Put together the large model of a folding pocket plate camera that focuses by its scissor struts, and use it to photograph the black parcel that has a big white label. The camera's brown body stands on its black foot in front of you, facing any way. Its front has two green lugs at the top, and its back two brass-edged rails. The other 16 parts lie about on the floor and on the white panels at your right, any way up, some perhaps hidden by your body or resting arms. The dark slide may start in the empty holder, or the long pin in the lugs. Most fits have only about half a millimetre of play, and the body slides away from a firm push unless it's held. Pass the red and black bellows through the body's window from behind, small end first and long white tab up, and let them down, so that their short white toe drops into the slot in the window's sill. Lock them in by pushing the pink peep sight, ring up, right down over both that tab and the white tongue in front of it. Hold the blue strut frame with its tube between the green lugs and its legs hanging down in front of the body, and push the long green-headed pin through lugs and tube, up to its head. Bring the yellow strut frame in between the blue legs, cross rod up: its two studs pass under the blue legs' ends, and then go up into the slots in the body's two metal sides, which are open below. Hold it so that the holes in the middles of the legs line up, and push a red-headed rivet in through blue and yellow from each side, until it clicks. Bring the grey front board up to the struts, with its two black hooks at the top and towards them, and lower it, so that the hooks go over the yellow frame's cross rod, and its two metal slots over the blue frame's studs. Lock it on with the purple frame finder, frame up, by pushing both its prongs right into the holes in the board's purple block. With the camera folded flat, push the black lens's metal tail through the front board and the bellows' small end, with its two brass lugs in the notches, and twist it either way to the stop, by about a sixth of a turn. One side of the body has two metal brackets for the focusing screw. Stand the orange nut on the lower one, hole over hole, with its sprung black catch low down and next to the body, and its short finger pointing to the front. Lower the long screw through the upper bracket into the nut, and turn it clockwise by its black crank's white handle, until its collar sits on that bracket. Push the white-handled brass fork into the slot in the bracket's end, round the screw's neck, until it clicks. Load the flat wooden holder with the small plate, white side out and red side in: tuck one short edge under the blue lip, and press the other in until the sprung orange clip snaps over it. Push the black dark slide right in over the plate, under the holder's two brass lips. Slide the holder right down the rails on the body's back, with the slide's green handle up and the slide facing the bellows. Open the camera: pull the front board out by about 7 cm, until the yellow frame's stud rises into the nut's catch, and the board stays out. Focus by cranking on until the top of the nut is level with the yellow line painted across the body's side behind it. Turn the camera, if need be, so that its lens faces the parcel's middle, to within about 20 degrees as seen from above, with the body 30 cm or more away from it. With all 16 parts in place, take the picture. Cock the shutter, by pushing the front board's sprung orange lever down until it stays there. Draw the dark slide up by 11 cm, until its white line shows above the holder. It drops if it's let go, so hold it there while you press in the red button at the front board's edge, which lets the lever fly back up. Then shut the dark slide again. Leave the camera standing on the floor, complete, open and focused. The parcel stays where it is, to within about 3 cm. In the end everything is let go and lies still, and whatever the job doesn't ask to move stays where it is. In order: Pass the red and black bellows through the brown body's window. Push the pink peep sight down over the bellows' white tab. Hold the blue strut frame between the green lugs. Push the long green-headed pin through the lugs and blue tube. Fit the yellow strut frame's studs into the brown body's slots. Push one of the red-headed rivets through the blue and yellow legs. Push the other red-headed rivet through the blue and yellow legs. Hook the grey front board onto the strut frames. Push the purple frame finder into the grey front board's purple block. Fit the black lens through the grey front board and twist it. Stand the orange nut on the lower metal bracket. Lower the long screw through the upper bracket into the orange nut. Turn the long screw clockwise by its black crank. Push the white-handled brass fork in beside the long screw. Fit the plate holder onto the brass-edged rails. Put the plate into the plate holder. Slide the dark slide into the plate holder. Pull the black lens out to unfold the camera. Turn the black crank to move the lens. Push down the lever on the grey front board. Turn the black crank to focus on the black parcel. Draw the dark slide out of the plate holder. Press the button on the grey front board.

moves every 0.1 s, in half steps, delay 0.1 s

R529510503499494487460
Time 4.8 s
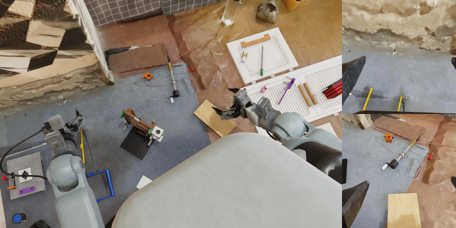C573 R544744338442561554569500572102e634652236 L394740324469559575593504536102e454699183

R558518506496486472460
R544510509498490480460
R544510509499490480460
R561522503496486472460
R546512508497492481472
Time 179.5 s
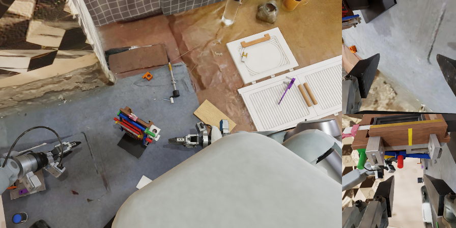C573 R495761299400498499498600496039e606684284 L399767296542580542429558461071e385626227

R498498495 L442506483499504519500
R500498496 L431510474497504523500
R500498496 L454506486498502514500
L454504486498502514500
L437508479498506521500
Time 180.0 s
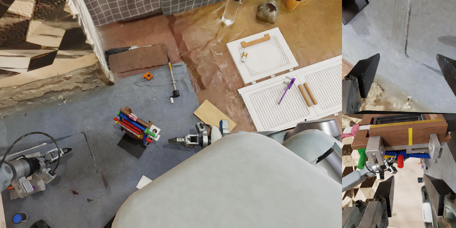C573 R495761299400497499497600496039e606684284 L387771290531587538419545463071e384624225

L429510473497506523500
L452504485498502514500
L452504485498502516500
L439508479498504521500
L432510472497506523500e496500483
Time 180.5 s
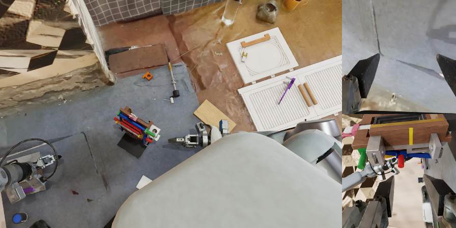C573 R495761299400497499497600496039e606684284 L374774283518592534411529466071e384623225

L453506483498502514500e496502483
L453504487499500513500
Re502502490 L443510481499504519500
Re502502490 L433512473497506523500
L456508480497504514500
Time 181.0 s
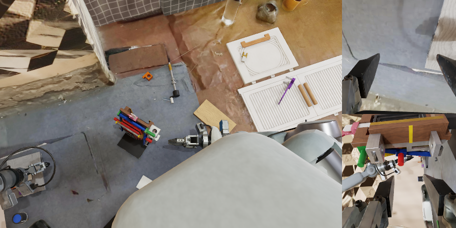C573 R495761299400497498497600496039e606684284 L360777276503595530405513470071e384623223

L463506485497502512500
L461506489499502513500
L466506488500502511500
L470504490498502510500
L474502494499500508500
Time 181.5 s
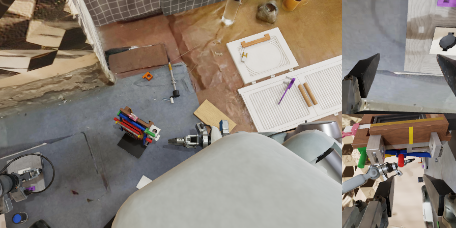C573 R495761299400497498497600496039e606684283 L352780272495596528404503472071e384624223

L481500499500500506500
L482500497
L483500499500502504500
L481500499501502507500
L483500499
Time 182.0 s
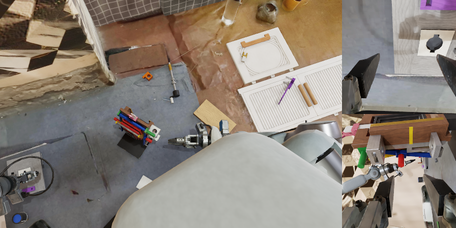C573 R495761299400497498497600496039e606684283 L348780270490596527404498474071e384625223

L490500498
L493498501
L494496504
L496496505
L496496505
L496496505
L496496505
L496496505
L497498503
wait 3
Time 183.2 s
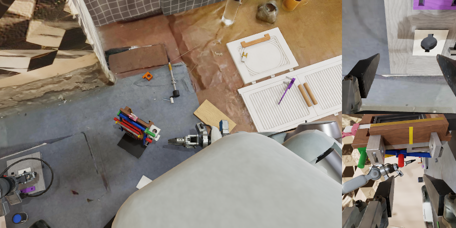C573 R495761299400497498497600496039e606684283 L347780270490596527404497473071e384627224

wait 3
L501528509497500501500
L499558517
L504546512
L498538506
L494544510497500503500
L502546512
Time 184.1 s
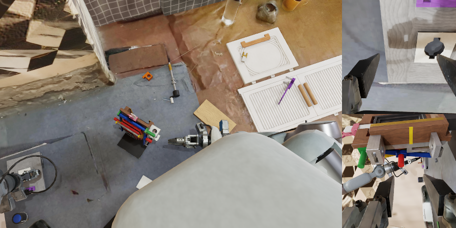C573 R495761299400497498497600496039e606684283 L346792273489596526404496473071e387636228

L501538509
L495522502
L497512501
L499504502500500500477
L502504501500500500477
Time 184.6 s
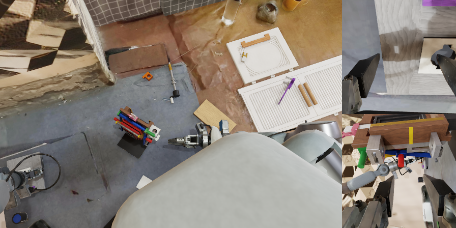C573 R495761299400497498497600496039e606684283 L346796274488596525404495473066e390643231

L504504500501500498483
L504502500500500500489
L504502500498500499489
L504502500498500499489
L503502499
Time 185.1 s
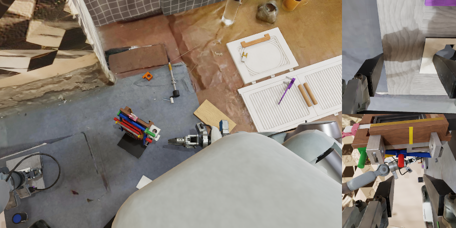C573 R495761299400497498497600496039e606684283 L346796275489596525404496473060e390642231

L503502499
L504474500
L504444500
L501416503
L503404503
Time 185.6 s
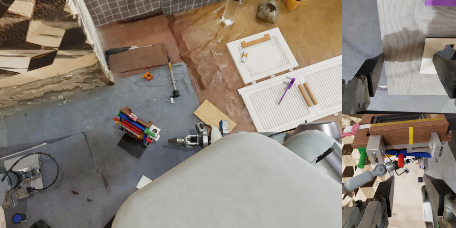C573 R495761299400497498497600496039e606684283 L346787274488596525404495473060e387635229

L507440503
L507480505e493482484
L508502497e497502490
hold
hold
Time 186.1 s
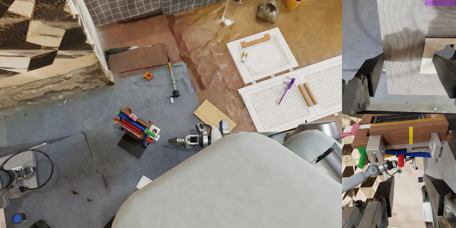C573 R495761299400497498497600496039e606684283 L346779275489596525404496473060e384625225

hold
L529496508499490493490
L559492515498480484490
L554490520500484485490
L552488521501484487490
L560486518498478484490
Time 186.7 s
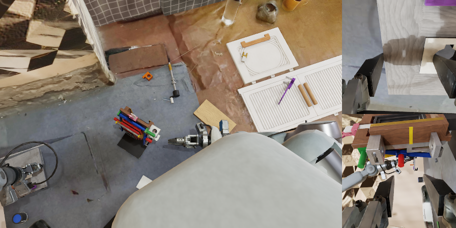C573 R495761299400497498497600496039e606684283 L356778276495597523408505460060e384624224

L555488518500482485490
L554488522500484485490
L562488519498478484490
L553488519499484487490
L554488520500484485490
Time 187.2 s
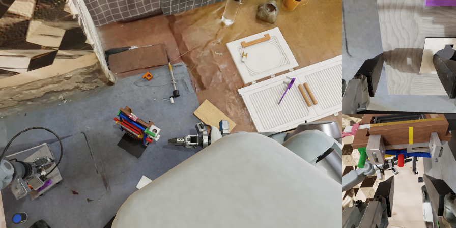C573 R495761299400497498497600496039e606684283 L371776281505598521418516445060e383622223

L559486520499478482490
L553488517499484487490e497502486
L555488518499484487490e497504486
L565488520499478482490
L559492513498484484490
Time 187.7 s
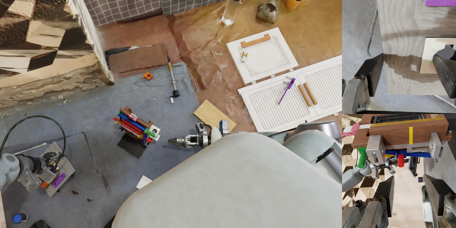C573 R495761299400497498497600496039e606684283 L385773285514597522433526430060e383622221

L557492515500484485490
L565492516498478484490
L557492513497484486490
L559490515498484484490
L564490518499478482490
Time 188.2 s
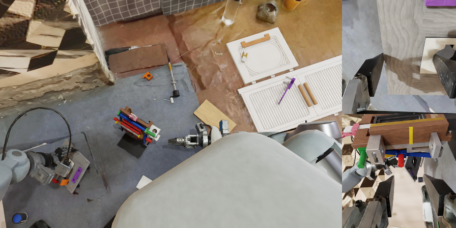C573 R495761299400497498497600496039e606684283 L398771289523594523450532419060e383623220

L557492515499484487490
L556492510497484486490
L566488518499478482490
L559490515500484485490e499514487
L558492511498484484490e499516487
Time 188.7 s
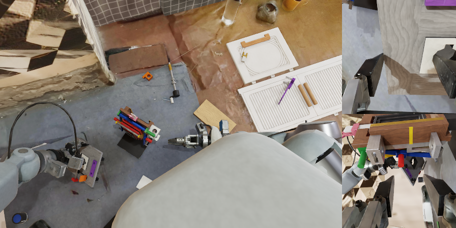C573 R495761299400497498497600496039e606684283 L413769293531591527469537412060e383625219

L564490518497478481490
L557490515499484487490
L547490511499488487490
L545490512499484482490
L545492512499482480490
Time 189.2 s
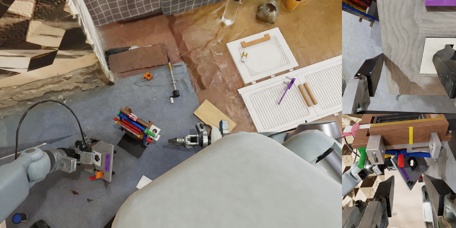C573 R495761299400497498497600496039e606684283 L425767296539587531490538408060e383628217

L543492511501482481490
L537490511501478477490
L530488512501476472490
L518492509502480475490
L509496510502482479490e502526479
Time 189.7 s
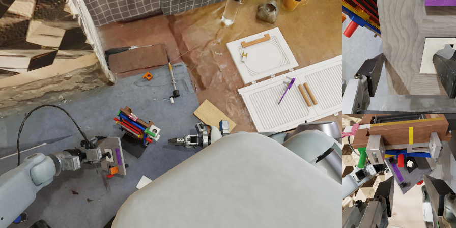C573 R495761299400497498497600496039e606684283 L434764299550577540516537409060e384632215

L509496510502482479490e504526480
L511494509501480477490
L510492508502480475490
L507492509504478474490
L505494509502478473490
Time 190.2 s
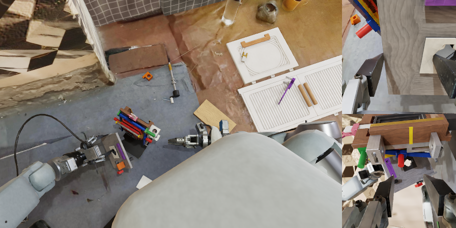C573 R495761299400497498497600496039e606684283 L437762301557564551540533414060e385639211

L508494507502478473490
L507494509502478473490e509536478
L510494508503478471490e512540475
L507492509503476471490
L508494507501476472490
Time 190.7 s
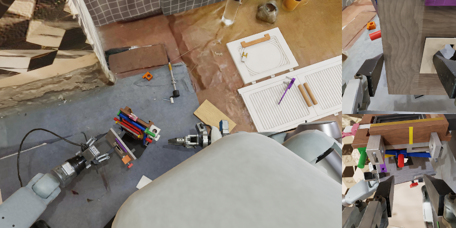C573 R495761299400497498497600496039e606684283 L439760304559548565564521426060e387647206

L511494509503478471490
L515492511503480471490e520544473
L512494507501480472490e523546464
L507490509503476471490
L504496506502486484490
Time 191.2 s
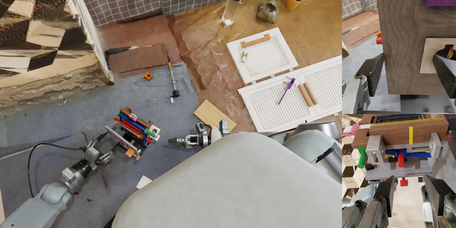C573 R495761299400497498497600496039e606684283 L441757306555531578581503442060e391655202

L506502500
L503496503
L503496503
L501496503
L501496503
L503496503
L502496505
L500496504
L501496503
L501496503
L500496504
L502496505
L505492513505498498490
L511488522509498495490
L516492524506498496490
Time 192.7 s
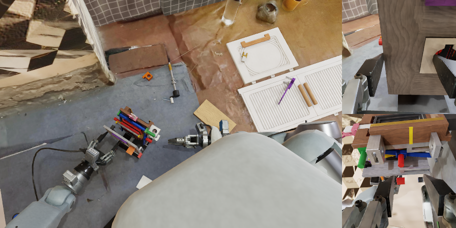C573 R495761299400497498497600496040e606684283 L442757308554528579582502443060e392658201

L515496521
L509498515e512518481
L510496513e514520476
L507496514
L507496514
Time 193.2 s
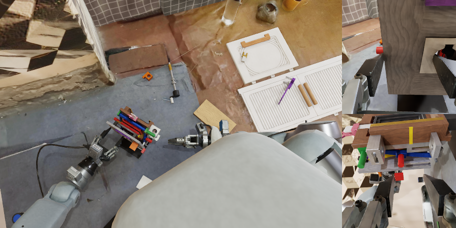C573 R495761299400497498497600496040e606684283 L444757311554527580583502444060e395662199

L508496512
L507500509e512518486
L505504509e518524483
L503502508
L502500505
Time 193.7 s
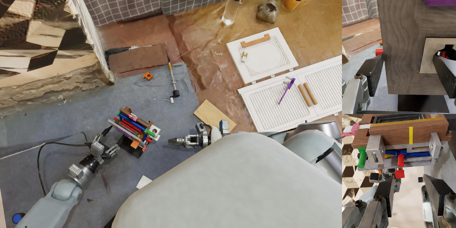C573 R495761299400497498497600496040e606684283 L446758313554527580583502444060e397665197

L503498503
L501498503
L501498503
L501496503
L501496503
L501496503
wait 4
L502500501
L502500501497500501490
hold
Le505506493
Le505506493
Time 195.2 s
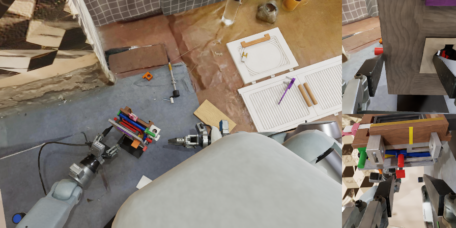C573 R495761299400497498497600496040e606684283 L446758313554528579582502443060e397665197

hold
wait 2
L500502500
L499504497
L499504497
Le507508494
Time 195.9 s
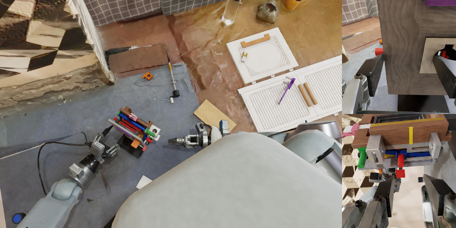C573 R495761299400497498497600496040e606684283 L446758313554528580583502444060e398666196

Le507508494
hold
L501504498
L501504498
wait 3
L499506497
L500506496
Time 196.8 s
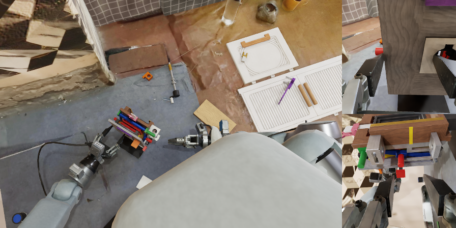C573 R495761299400497498497600496040e606684283 L446759313554528580583502444060e398667195

L499504497
Le507508494
Le507508494
hold
hold
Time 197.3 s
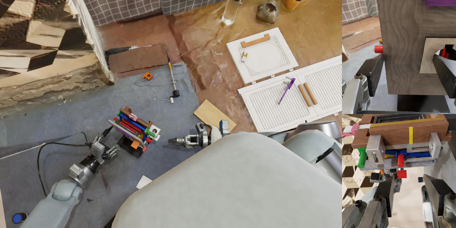C573 R495761299400497498497600496040e606684283 L446759313554528580583502444060e399668194

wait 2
L501504498
L501506498
L502508501
L502508501e515518491
L500510500e518520488
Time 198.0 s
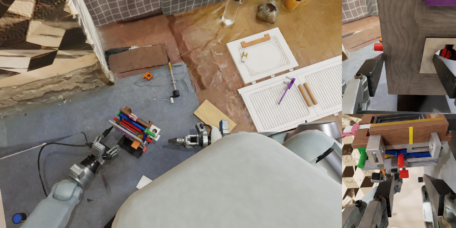C573 R495761299400497498497600496040e606684283 L446761313554528579582502443060e400669194

L496510500
L498512499
L498512499
L498508499e513514495
L498504499e511510494
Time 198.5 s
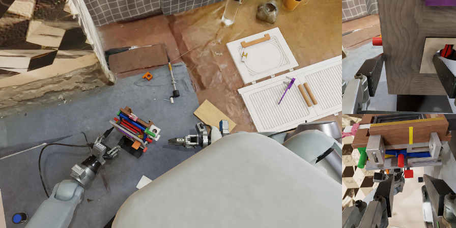C573 R495761299400497498497600496040e606684283 L446763313554528579582502443060e403672193

hold
hold
hold
L498502499500500500514
L498502499500500500510
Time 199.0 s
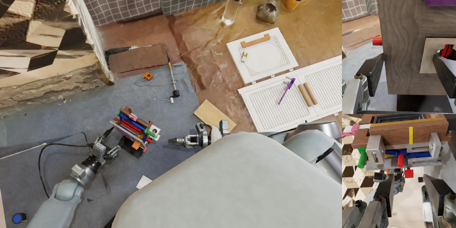C573 R495761299400497498497600496040e606684283 L446763313554528579582502443061e404673192

L498502499500500500507
hold
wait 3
L487494479
L475488460
R522500509508490497481 L468470450494498500505
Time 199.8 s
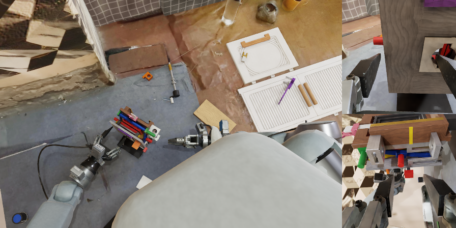C573 R495761299400497498497600496040e607684284 L443762309554528580582502443069e402670190

R542502519516480493481 L475452455490496498505e480452433
R544504529516484493486 L486452471493496497500e489462443
R540504525514486493500 L503444486489494495500
R540502514514480493500 L510432496480492496500
R544500524516480493500 L514418502480492496500
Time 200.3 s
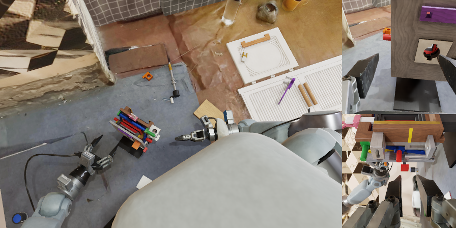C573 R505761302402503482502600508021e608680291 L438752301549538578586493449073e398659178

R549502529517480494500 L534420501481492494500
R554504526518478492500e504480528 L550430494479490494500
R542506524516484493500 L547446496484494496500
R538502529515486495500 L554456494484494496500
R544502524516482493500 L558464489479490494500
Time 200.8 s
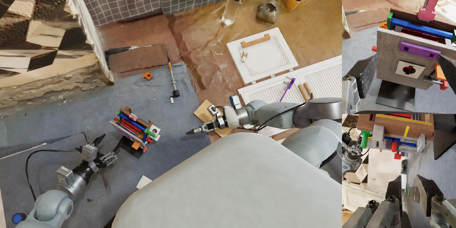C573 R515762307407511466503597523021e609675298 L446739300543551574590481461073e394646172

R544502529516484493500 L565462490483494493500
R545502527516482493500 L565462490483494495500
R547502522516480492500 L564464487478490495500
R543502526516484493500 L563462489483492495500
R544502524516482493500 L565462490483494495500
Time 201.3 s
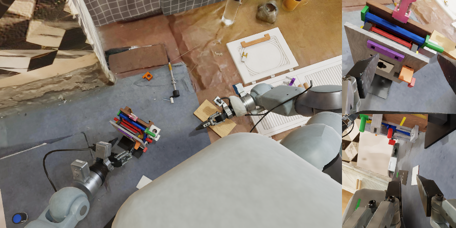C573 R527762313414522454504593537021e608670305 L461732296540563567592470474073e394645171

R547504522516480493500 L567464489479492494500
R543500526516484493500 L564462492483492495500e511534511
R545502527516484493500 L562462491483492495500e513544516
R548500524516480493500 L566464486479490494500
R542502524516482493500 L561466488483494495500
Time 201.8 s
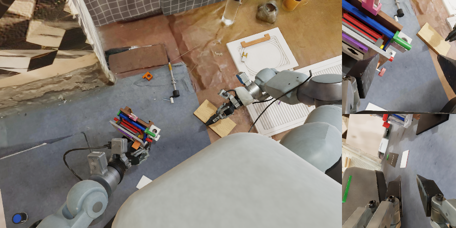C573 R537763317425534443501587550021e608666311 L476726291537574556592462491073e396654176

R544502524516482493500 L562464491483494495500
R547500523516480493500 L562464491480490496500
R543500526516484493500 L559464492484492496500e509544568
R547500523516482493500 L558466491483492495500e508538581
R549502522516480493500 L559468487478492495500
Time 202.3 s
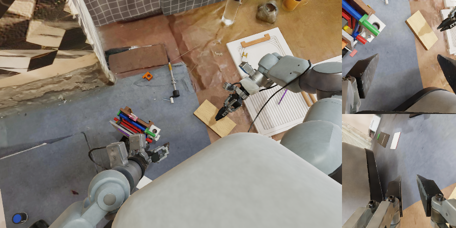C573 R548763323437546437496579561021e607660316 L490719288536582544590457507073e400667190

R543500522514482493500 L558466491484494496500
R552500526516480492500 L529480497494498498500
R561502529521474491500 L509494499e488488523
R564500535523472490500 Le481478516
R560498533523472492500 L496500498
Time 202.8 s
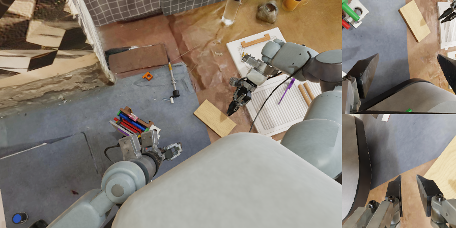C573 R562764330455561435487568572021e607654320 L498715287537584539589455512073e402672202

R560498533523472492500
R561500531523474492500
R561498531523474492500 Le489486511
R561498529523472492500 Le486484514
R559498531523472492500
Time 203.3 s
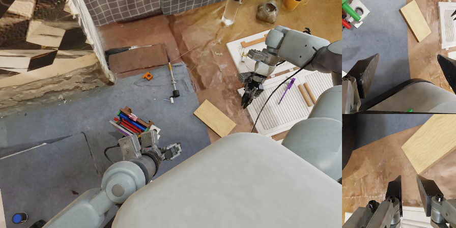C573 R579765338477577441473553580021e611645322 L498715286537584539589456513073e401670204

R559498531521472491500
R558498528521472491500e516460502
R558498528522472494500e518460499
R563498526521470491500 Le491488511
R562498528521472491500 Le488486513
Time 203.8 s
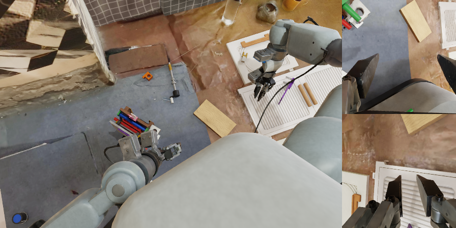C573 R596765347498589455455540580021e616637321 L498715286537584539589455513073e399669204

R555498529522472494500
R558498526523472492500
R558500526521472491500
R557500525520472493500
R558500526520474493500
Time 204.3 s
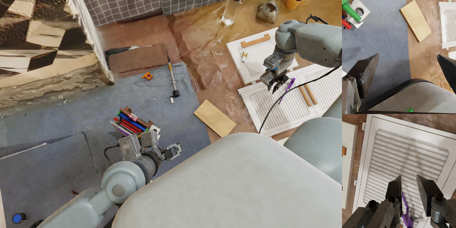C573 R611766356514596476438527573021e622630317 L498715286537584539589456512073e398667206

R561498525521474491500 Le491488511
R554500520518474492500 Le490486513
R544500514516478493500
R537502511513484495500
R521502502505492498500
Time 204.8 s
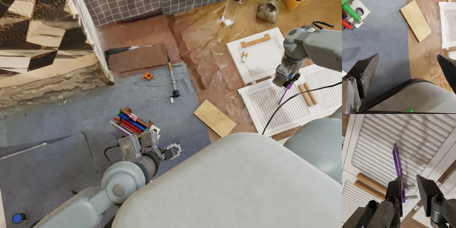C573 R624765363523597497425520563021e626625313 L498715286537584539589456512073e397665207

R519500501503494497500
R523500507506490496500
R524500504506492496500 Le494490510
R519500501505494498500 Le494488510
R516500502505494498500
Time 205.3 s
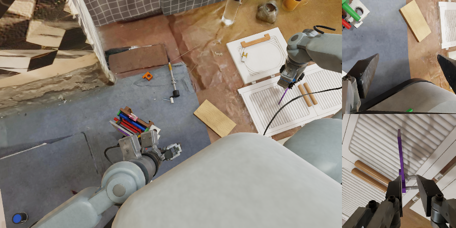C573 R628766365526597503421519558021e628623312 L498715286537584539589456512073e396665207

R516500502503494497500
R516500502503494499500
R516500502504494500500
R516498498
R507500494
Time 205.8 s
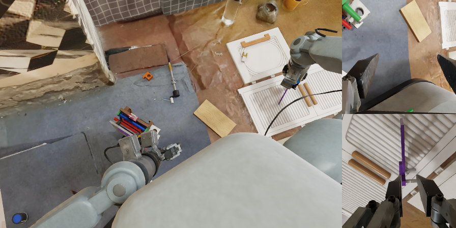C573 R631765366526596508419518555021e628623311 L498715286537584539589456512073e396664208

hold
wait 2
R509522499
R516546502501502498500
R522558500
R523556503
